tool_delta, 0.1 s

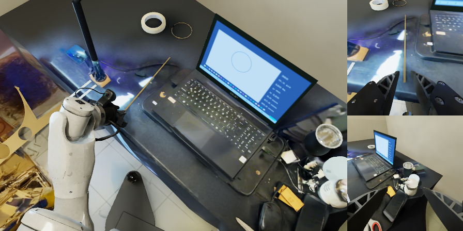R 471 617 1, -1 58 81, 100 -3 3, 82. L -176 824 395, 33 81 49, 83 0 -55, 27. Camera 861, 1 91 42, 100 -1 0

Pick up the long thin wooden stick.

L498500505500498500499
